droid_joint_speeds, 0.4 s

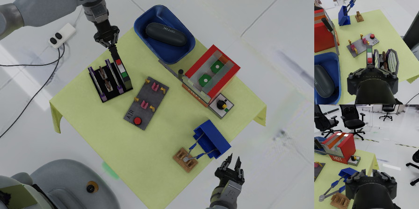R joints 21 19 -76 96 89 -24 4, 619 -336 192, 70 25 -67, 34 -94 -1, 22. L joints -24 -56 95 -41 -55 -22 79, 583 221 139, -17 -52 -84, -95 31 0, 0. Camera 361 -228 1448, 15 16 -98, 72 -69 0

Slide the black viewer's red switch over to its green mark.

[0.00, 0.00, 0.00, 0.00, 0.00, 0.00, 0.00, 0.78, -0.10, -0.03, 0.20, -0.14, -0.12, 0.03, -0.13, 1.00]
